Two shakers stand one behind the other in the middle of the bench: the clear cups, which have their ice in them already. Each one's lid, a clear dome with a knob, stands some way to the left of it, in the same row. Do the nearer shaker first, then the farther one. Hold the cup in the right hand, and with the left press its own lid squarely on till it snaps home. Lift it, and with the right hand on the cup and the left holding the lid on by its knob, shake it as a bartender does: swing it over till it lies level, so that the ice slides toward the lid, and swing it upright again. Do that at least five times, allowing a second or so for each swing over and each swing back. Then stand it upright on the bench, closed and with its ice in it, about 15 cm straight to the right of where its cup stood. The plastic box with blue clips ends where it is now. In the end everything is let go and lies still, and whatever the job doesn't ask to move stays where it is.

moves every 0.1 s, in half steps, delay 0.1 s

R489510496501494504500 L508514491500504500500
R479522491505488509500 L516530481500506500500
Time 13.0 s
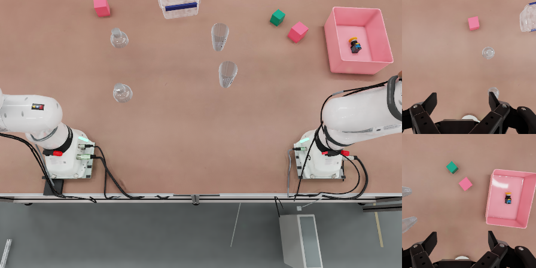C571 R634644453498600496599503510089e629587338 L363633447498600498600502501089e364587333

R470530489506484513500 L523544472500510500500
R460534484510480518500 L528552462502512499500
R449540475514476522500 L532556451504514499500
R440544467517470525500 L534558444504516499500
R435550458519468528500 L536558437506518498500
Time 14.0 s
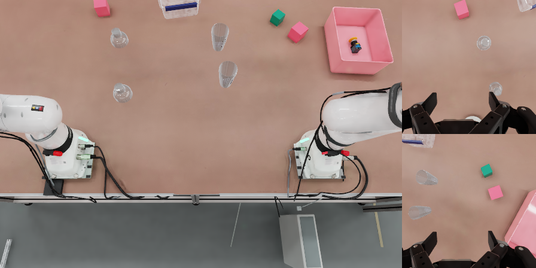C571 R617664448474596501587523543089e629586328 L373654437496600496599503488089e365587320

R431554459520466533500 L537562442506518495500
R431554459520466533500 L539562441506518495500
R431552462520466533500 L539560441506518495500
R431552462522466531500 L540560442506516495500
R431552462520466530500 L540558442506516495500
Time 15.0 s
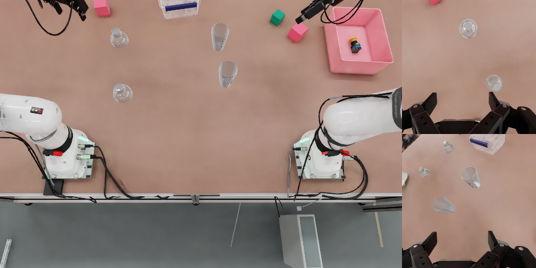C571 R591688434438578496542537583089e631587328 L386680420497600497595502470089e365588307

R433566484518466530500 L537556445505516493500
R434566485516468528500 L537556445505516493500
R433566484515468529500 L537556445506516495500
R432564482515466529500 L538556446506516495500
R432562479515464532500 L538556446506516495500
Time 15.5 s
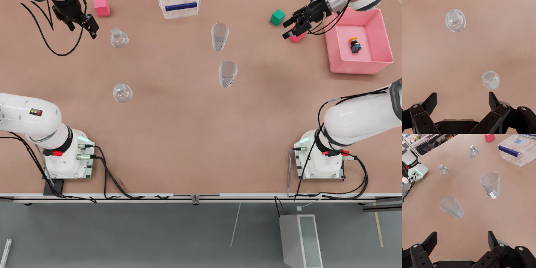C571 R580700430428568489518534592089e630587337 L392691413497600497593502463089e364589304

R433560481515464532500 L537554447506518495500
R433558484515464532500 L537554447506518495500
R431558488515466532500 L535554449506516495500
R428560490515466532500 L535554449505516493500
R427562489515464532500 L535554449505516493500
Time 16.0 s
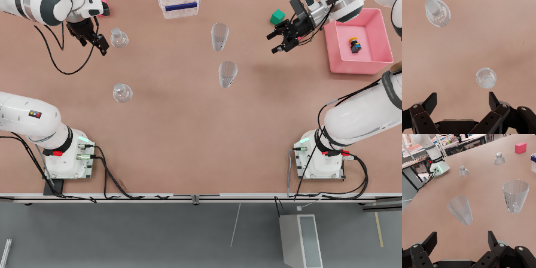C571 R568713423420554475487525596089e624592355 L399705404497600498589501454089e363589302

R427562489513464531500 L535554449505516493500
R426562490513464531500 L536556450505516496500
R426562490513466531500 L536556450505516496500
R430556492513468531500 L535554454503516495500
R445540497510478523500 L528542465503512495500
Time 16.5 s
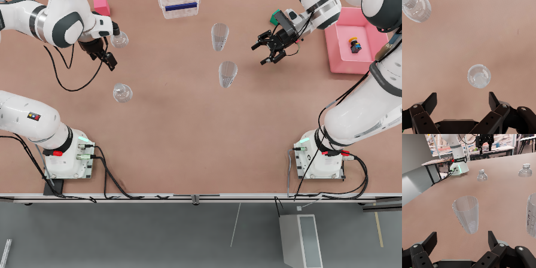C571 R556726417419543460461513591089e618600371 L405716395498600499584501446089e363589302

R457528502507484520500 L526538472502512496500
R464516504507488518500 L524534476500510494500
R468508506506490516500 L526534478499510496500
R474504507505494512500 L523528483499508496500
R475504505505494512500 L521526485499506496500
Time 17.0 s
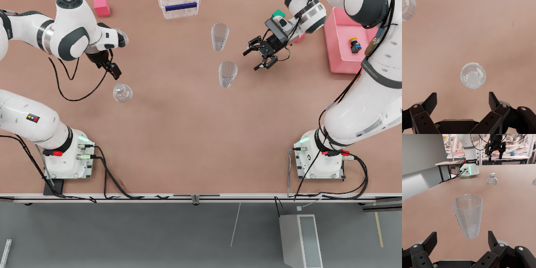C571 R551731416420539453452506587089e614606379 L407722391498600500581502442089e363589303

R477504504503496510500 L520522486499506496500
R477504501502494511500 L520520486500506494500
R477504501502494511500e507518520 L518520484502506496500
R477506501502494511500e508518522 L518520484502506496500
R480506501503494510500 L518520484500506497500
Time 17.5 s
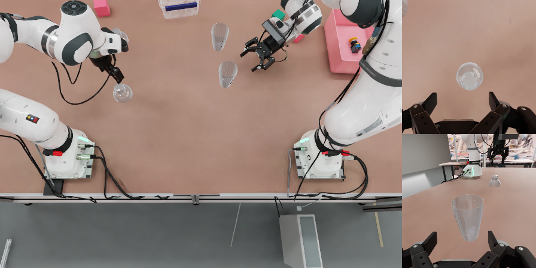C571 R548733415421536451448503585089e613609382 L409725389498600500580501440089e364588306

R490506506504496507500 L515514487499504496500
R495502507502498506500 L513510491
R498500507 L510506494
R500498506 L510504497
R500496506 L510504497
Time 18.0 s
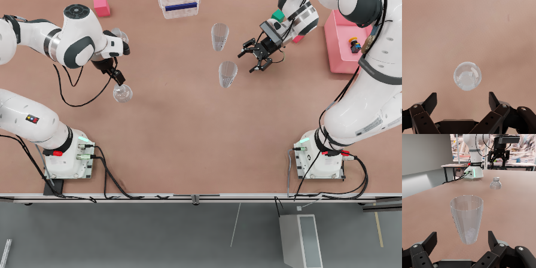C571 R547734415421535450447501585089e613610383 L410727388498600500579501439089e364588307

R500496506 L510504497
R500498506 L507504496
L505502496
hold
hold
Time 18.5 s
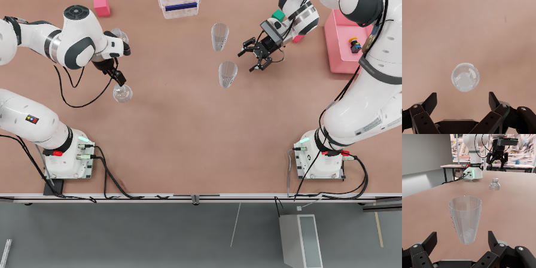C571 R547734416420534451447500585089e614610384 L411727388500600500579500439089e364588307

R500498497
R502498496
R502498496
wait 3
R482508489 L498516501
R463516479 L498534501
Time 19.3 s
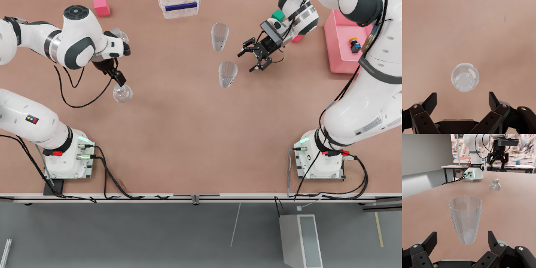C571 R546733416420534450447500585089e614611384 L411727388500600500579500439089e365588308

R444526469 L498552501
R432536464 L500564500
R444532474503506497500 L502550499
R446532477503508497500 L503548500
R453528482503508497500e490504501 L501542502
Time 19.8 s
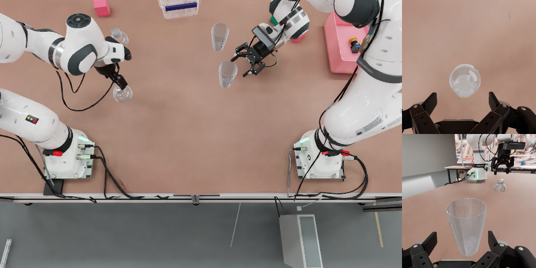C571 R538737410422533447444500583089e611612385 L411736388501600500579499439089e368587315

R454524484503510497500e496504501 L501538504
R464518489502510499500 L498528504
R469516492500510500500 L498526504
R475514495500512500500 L497522505
R477516498502512499500 L497520505
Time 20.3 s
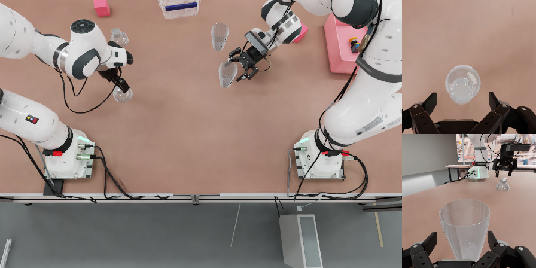C571 R532739406423533446443500582089e610614386 L411741387502600499579498439089e371587323

R476516497502512499500 L495518507
R478516495502510499500 L495518507
R476514494502510499500 L495518507
R476516494502510499500e504502502 L495518507
R480514496502510499500e504500502 L497514505
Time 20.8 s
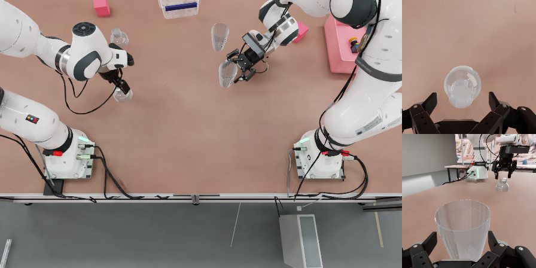C571 R529740405422533446443500582089e609614386 L411743387502600499579498439089e372587326

R486512499502510499500 L497510505
R491510502502510499500 L498506507
R494508505502510499500 L498504507
R495508504502510499500 L498502507
R496506501502508499500 L500502506
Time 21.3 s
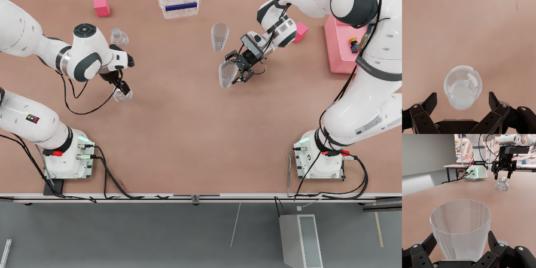C571 R528742404421534448445500583089e609615387 L411745387501600499579499438089e373587328

R497504500 L502502506
L504502505
L503502503
R498496501
R500496500
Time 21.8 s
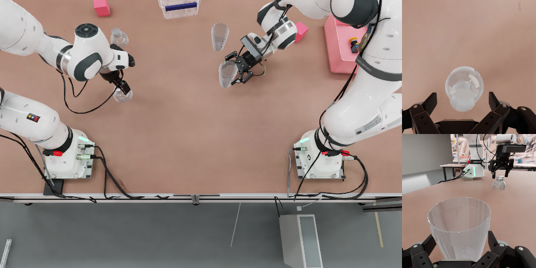C571 R527743404420534450447500585089e609615387 L411745388500600500579500439089e373587329

R500496500
R501496502
R501496502
R501496502
R501496502
R501496502
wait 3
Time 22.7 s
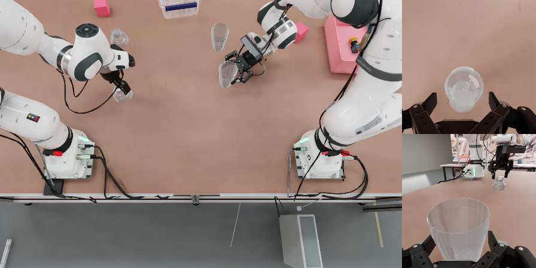C571 R527742405420534450447499585089e610614386 L411745388500600499579500439089e373587329

hold
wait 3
R502500499499500498460 L500498500500500500460
R502500499499500498460 L500498500500500500460
R502500499499500498460 L500498500500500500460
R502500499499500498460 L500498500500500500460
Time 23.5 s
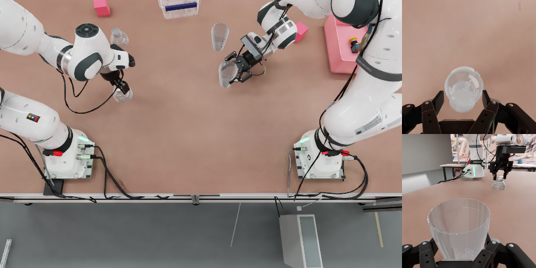C571 R527742405420534450447499585074e610614386 L411745388500600499579500439053e373587329

R502500499499500498460 L500498500500500500460
R502500499499500498460 L500498500500500500460
L500498500500500500460
L500498500500500500460
L500498500500500500460
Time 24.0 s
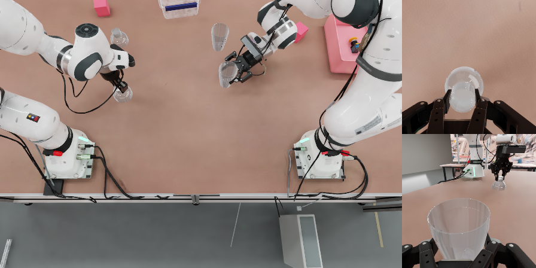C571 R527742404420534450447500585074e610614386 L411745388500600499579500439044e373587329

hold
hold
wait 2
L508470501
L518442503500502500490
R500498500 L520432502
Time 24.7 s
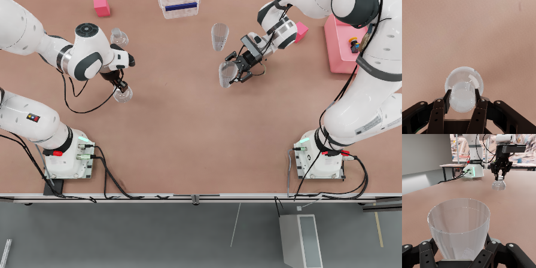C571 R527742404420534450447500585074e610614386 L411744388500600499579500439044e373587327

L542426503502504499490
L559430502503506497490
L577436500
Re512502505 L563456496
Re515502505 L568460497496502498490
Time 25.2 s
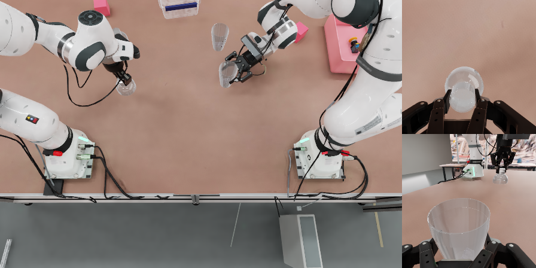C571 R527742405420534450447500585074e610614386 L420731391499600502576502435044e370587319

L572460498496504498490
L584454499496504498490
L568466497
L571466497496504498490
L575466499494504500490
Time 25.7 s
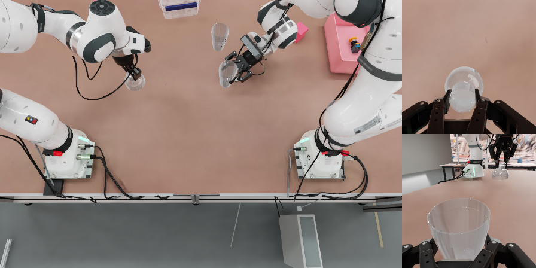C571 R528742405420534450447500585074e611614387 L431723393500600502574502433044e370587318

L585460501494506500490
Re515506508 L569474501494504500490
Re516506510 L574476503494506500490
L578478504493506501490
L578478504494506502490
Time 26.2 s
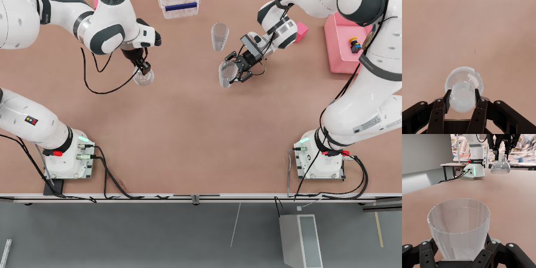C571 R527741404421535450447500585074e613614387 L443715394501600503572501431044e372587318

R500506500 L589478505494506502490
R497506500 L593480507494506502490
R496506498 L600484509493508501490
R497506500 L604488511493508501490
R497506500e515510511 L607496511493508501490
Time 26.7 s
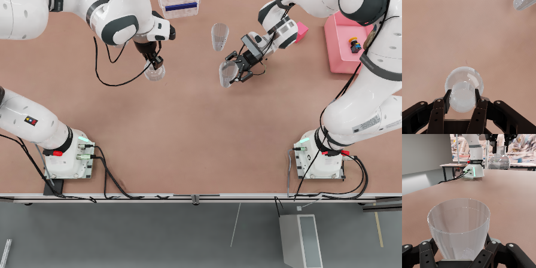C571 R528741404420535450447500585074e614614387 L457707396500600503569502428044e375587324

R497504503e518508511 L610502511491508502490
R498502504 L611512510491508502490
R500500506 L614516510490508501490
R500500506 L614522510490508501490
L614524510492508499490
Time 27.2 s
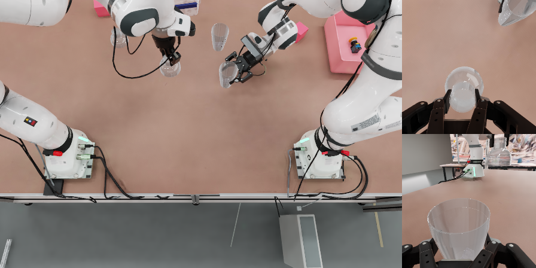C571 R528742404420534450447500585074e616615389 L473705399500600503565502424044e382590336

R496498501 L614524510493508501490
Re514504507 L616524509493508501490
Re516504507 L614522507493506501490
L616522509492506499490
L614524510492506499490
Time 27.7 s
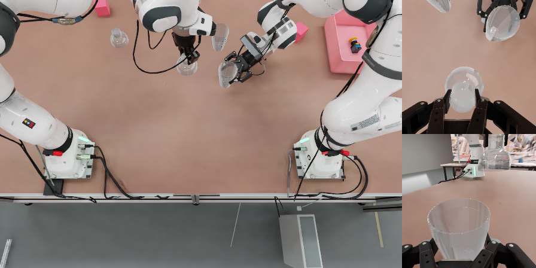C571 R527741404421534450447500585074e617615389 L491706401500600503562503421044e391595348

R503502500 L613524511491508502490
L614526513491508502490
L614526513493508501490
Re515504505 L615528514493506501490
Re518504506 L612528514493506501490
